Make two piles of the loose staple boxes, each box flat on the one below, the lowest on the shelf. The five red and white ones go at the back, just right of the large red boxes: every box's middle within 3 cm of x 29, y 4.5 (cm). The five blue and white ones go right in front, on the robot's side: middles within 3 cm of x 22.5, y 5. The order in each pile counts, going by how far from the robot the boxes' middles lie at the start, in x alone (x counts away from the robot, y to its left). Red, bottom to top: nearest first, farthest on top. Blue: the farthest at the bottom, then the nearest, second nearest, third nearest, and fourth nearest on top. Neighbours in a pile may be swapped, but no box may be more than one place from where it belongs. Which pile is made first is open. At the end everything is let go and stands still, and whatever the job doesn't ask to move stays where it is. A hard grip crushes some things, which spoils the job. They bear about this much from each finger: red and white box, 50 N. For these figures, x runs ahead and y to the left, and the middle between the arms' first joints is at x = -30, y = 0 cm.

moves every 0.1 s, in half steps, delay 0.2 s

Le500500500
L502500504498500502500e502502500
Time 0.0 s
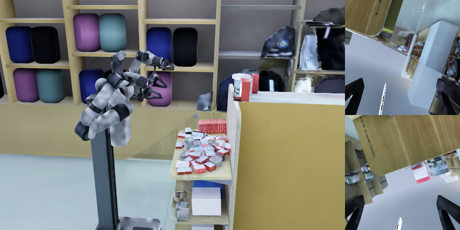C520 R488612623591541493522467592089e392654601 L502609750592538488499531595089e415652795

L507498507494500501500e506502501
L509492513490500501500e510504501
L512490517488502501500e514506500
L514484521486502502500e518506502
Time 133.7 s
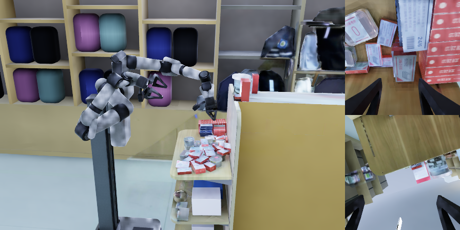C520 R488612623591541493522467592089e392654601 L560671689527596501513496599045e486601743

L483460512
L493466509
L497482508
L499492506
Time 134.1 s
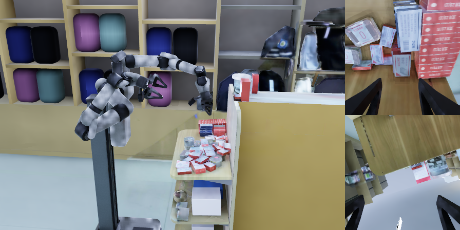C520 R488612623591541493522467592089e392654601 L555664691527596501512496599045e483596748

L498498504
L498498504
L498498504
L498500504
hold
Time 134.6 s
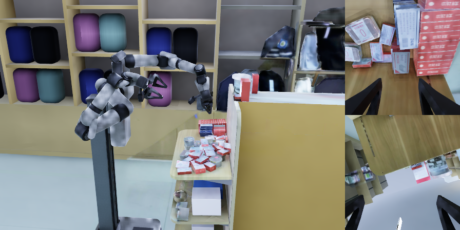C520 R488612623591541493522467592089e392654601 L555663691528596501512495599045e483595749

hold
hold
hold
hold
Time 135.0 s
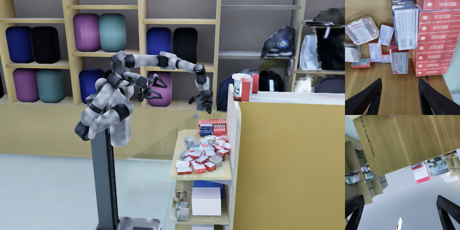C520 R488612623591541493522467592089e392654601 L555663691528596502512495599045e483595749

hold
hold
hold
hold
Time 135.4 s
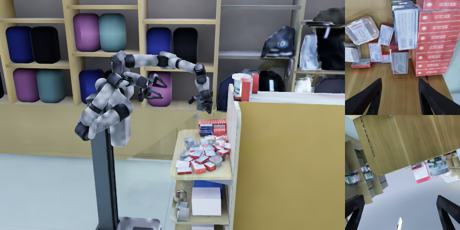C520 R488612623591541493522467592089e392654601 L555663691528596502512495599045e483595749

hold
hold
hold
hold
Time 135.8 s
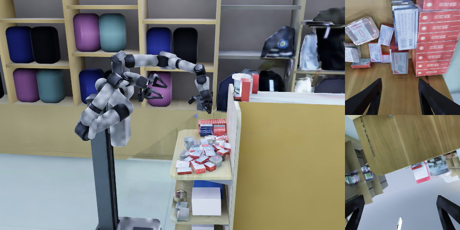C520 R488612623591541493522467592089e392654601 L555663691528596502512495599045e483595749

hold
hold
hold
hold
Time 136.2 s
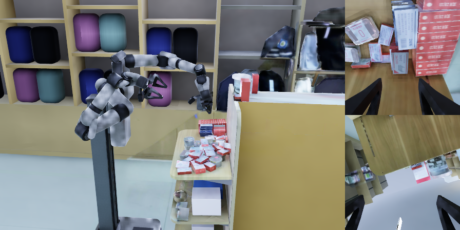C520 R488612623591541493522467592089e392654601 L555663691528596502512495599045e483595749

done
